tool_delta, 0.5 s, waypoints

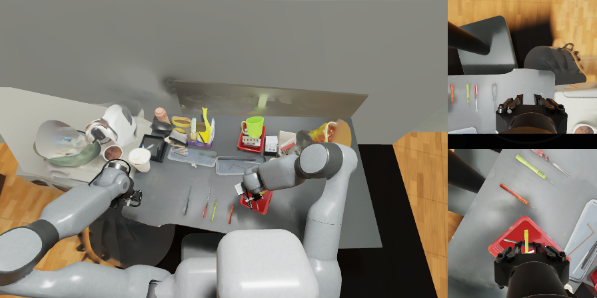R 146 1318 335, 7 100 3, -40 0 91, 29. L -347 1145 272, 0 100 1, -98 0 19, 28. Camera 1386, 1 92 40, 100 -1 0

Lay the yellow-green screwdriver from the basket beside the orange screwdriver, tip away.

R503500514500499500501 L500500500500501500501
